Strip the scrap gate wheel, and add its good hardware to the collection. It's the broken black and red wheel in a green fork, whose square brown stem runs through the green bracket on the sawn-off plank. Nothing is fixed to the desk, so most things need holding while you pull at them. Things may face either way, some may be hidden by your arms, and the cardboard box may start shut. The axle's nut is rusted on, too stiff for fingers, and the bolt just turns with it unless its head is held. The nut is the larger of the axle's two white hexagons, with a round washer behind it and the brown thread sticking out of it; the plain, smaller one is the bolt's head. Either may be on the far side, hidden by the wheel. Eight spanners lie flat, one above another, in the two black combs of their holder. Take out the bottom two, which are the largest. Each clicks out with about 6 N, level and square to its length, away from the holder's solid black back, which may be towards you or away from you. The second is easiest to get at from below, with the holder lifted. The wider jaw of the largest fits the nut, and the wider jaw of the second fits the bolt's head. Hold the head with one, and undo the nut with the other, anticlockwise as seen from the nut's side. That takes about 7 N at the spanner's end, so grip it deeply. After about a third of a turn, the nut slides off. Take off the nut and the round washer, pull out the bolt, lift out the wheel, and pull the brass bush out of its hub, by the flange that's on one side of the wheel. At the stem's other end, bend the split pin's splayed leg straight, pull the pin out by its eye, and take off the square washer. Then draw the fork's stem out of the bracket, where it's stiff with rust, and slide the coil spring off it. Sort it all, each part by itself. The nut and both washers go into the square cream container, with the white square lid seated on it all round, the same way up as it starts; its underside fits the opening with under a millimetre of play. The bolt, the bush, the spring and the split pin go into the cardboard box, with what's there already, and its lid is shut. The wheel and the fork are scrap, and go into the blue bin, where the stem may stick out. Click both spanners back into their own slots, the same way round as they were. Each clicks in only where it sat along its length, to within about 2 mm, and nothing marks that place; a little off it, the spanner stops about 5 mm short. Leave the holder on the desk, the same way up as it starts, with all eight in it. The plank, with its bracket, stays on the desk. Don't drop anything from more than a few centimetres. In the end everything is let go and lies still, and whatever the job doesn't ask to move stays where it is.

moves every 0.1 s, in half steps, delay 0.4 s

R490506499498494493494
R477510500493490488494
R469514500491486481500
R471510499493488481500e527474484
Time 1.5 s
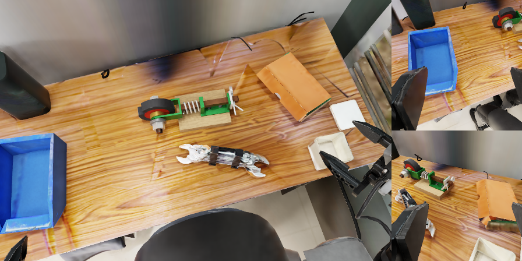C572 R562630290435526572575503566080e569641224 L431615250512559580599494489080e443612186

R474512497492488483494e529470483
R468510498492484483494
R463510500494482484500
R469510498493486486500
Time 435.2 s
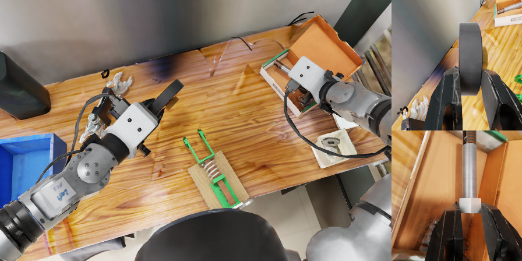C572 R561666334482579559558460571019e575596276 L484633307553539576569533435019e432600236

R510508492
R510508492
R512508493
R512508493
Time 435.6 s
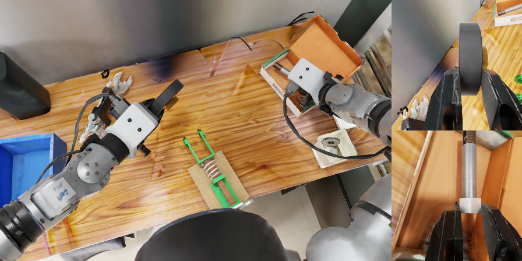C572 R561667334483579558558460571019e575596276 L484633307553539576569533435019e432600236

R512508493
R512508493
R512508493
R510506494
R510506494
R509504496
R509504496
R509504496
R509504496
R509504496
R509504496
R507504496
R505502497
R504500499500500500514
R502500499500500500510
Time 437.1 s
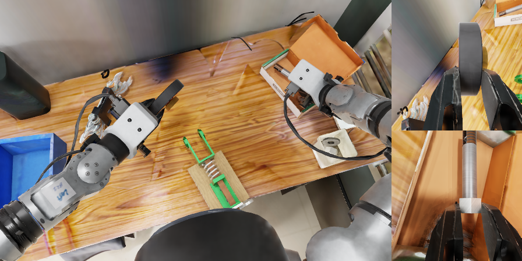C572 R561668333483580558558460571019e575596276 L484633307553539576569533435019e432600236

R502500499500500500508
R504502499
R504502499
R504502499
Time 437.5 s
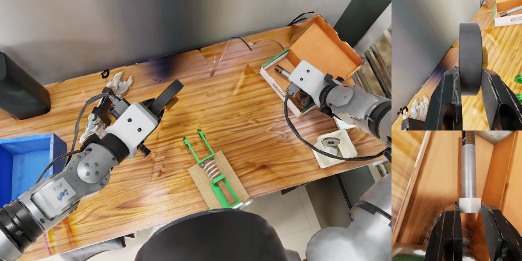C572 R562668333484580558558460571024e575596276 L484633307553539576569533435019e432600236

R501502496
R501502496
R501502496
R501502496
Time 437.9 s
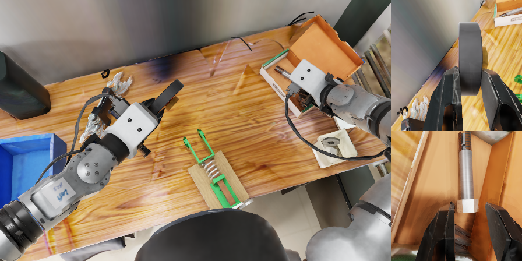C572 R562668333484580558558460571029e575596276 L484633307553539576569533435019e432600236

hold
R501502496
hold
R501502496
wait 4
R493492494 L500496500501498498490
R489484487 L501492502499496496490
R484476481 L503488505497494495490
R480476480 L502488507497494495490
R480478480 L503486505497494495490
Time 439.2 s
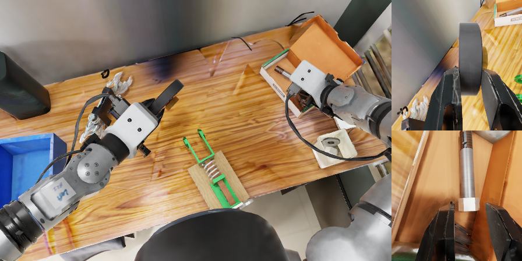C572 R562668333484580558558461571029e575596275 L484633307552539576569533435019e432600236

R485486486 L501490504
R485486486 L501490504499496498490
R483482485 L501488504499496498490
R480476482 L502486507497494495490
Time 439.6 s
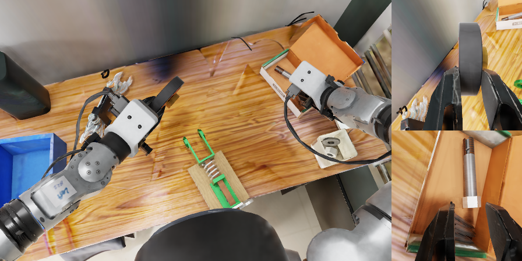C572 R560664330484580558559461571029e577593273 L484631308551538577572530437019e432600237

R478476482 L503486505497494495490
R479476480 L503486505497494495490
R481484487 L501490504
R476484489504494501500 L503488505499496498490
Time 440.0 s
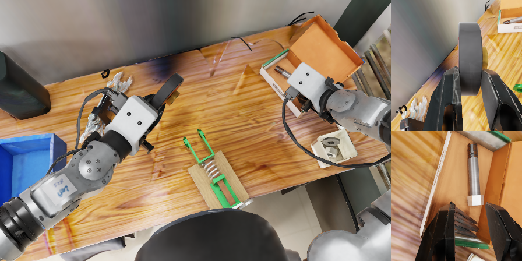C572 R559661327484580558559461571029e578590271 L484630308550538578574527439019e432600237

R469482492510492503500 L502488507497494497490
R465476493514490504500 L502484507497494495490
R461476492514488504500 L502486507497494495490
R466478495511488505500 L500488506499494498490
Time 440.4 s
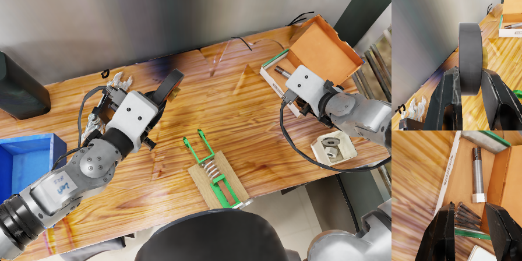C572 R557658324485580557559461571029e580588267 L485628309549538579577524441019e432599238

R464478496515488506505 L501492504
R459478497519486507505 L499494502
R455478496521484508500 L499496502
R456480492519484507500 L499496502
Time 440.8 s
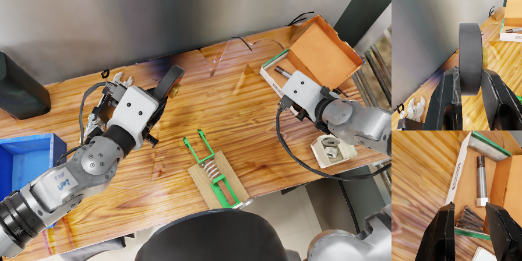C572 R553655321482577561557458571029e581587265 L485626310547538580579521443019e433598239

R467486493515488506500 L499496502
R467486493513488506500 L499496502
R465486493515486506500 L499496502
R459484489517484507500 L499496502
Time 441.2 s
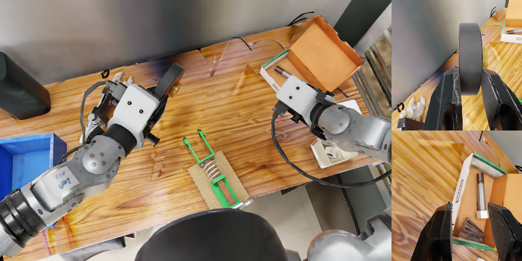C572 R548652321475571566554453570033e582587264 L485626310546538580580520444019e433598239

R459484489518484509500 L499496502
R465486491514488508500 L499496502
R463486490515486506506 L499496502
R459486489515486506506
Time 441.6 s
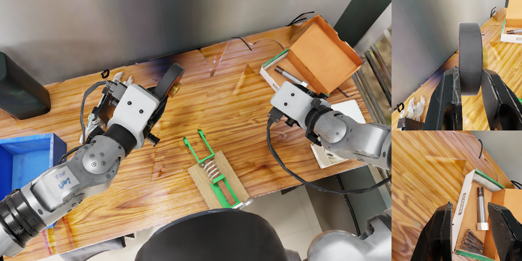C572 R544650320469564570552449569033e582588264 L485626310546538580580520444019e433598239

R458486487517484507500
R456484486516484509500
R464486488512486507500
R462486488512486507500
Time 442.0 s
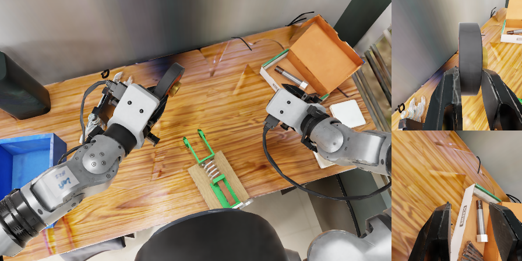C572 R540648318463556574549444567037e582588264 L486625310546538580580521444019e433598239

R462486486514486508500
R457486484516484509500
R457484484518484509500
R464488486512486507500
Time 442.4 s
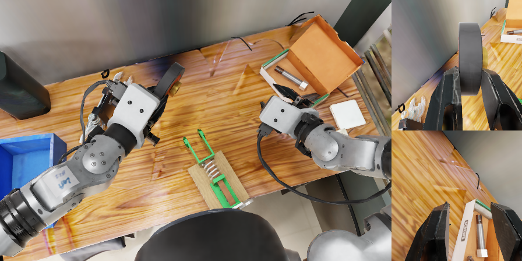C572 R535645317457548576547440565039e582589266 L486625310546538580580521444019e433598239

R464486486512486507507
R464484486514486508507
R459484485516484509500
R459482485518484509500
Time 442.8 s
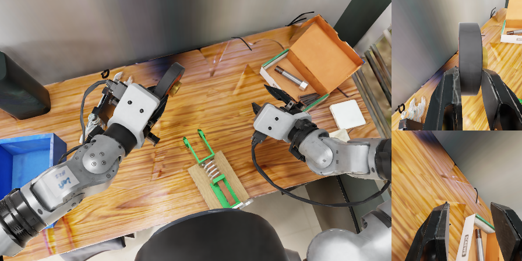C572 R530644315450539577545436562039e581590268 L486625310546538580580521444019e433598239

R466484489514488508500
R468482489514488508500
R466482489514486508500
R460482487518484509500
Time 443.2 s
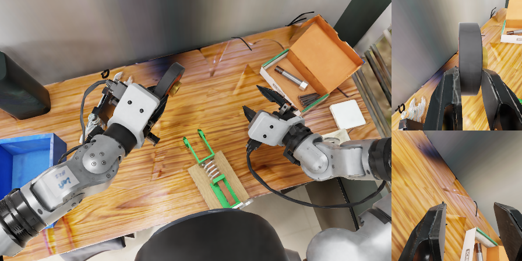C572 R525642313444532576543432560045e579592270 L486625310546538580580521444019e433598239

R460480487518484509500
R468482489514488508500
R468482487514488508500
R464484486514488508500
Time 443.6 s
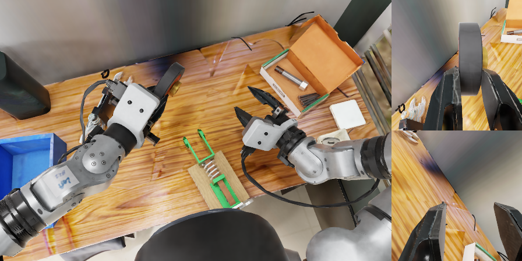C572 R521640311438523575541429557045e578594272 L486625310546538580580521444019e433598239

R460482485519486507500
R462480486519486507500
R470484488515488506500
R472484488512488507500
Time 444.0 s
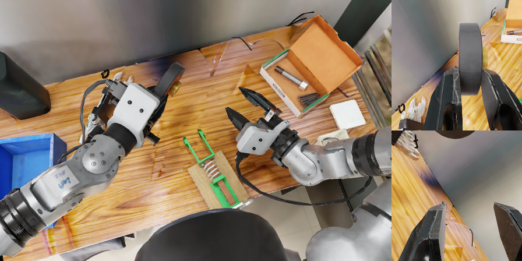C572 R516638310432514572541426553045e576595274 L486625310546538580580521444019e433598239

R472486490512490507500
R470484488514488508500
R472484488515490506500
R474484489513490506500
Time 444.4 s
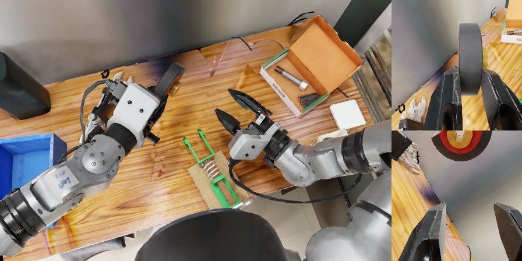C572 R512636308428506569540422549045e574597277 L486625310546538580580521444019e433598239

R474486489511490505500
R480488490509492506500
R482490491509492506500
R482490491507492504500
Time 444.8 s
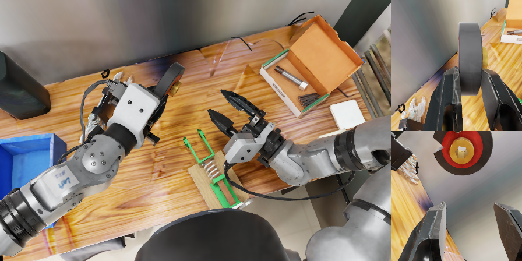C572 R508634307424499565540420545045e572599278 L486625310546538580580521444019e433598239

R480488490507492504500
R480488490507494504500
R479486492509494506500
R481488493509494506500
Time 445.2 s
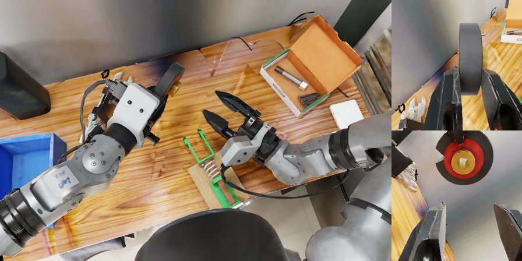C572 R506633306422495562540419542045e571600279 L486625310546538580580521444019e433598239

R483488493507492506500
R484490491507492504500
R482488491507492506500
R480488489507492506500
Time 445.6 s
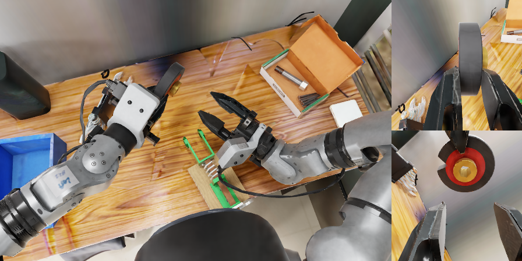C572 R504632305421491560540418540045e570601280 L486625310546538580580521444019e433598239

R482488491507494506500
R484488491507494504500
R484490491505494503500
R488490493505496503500
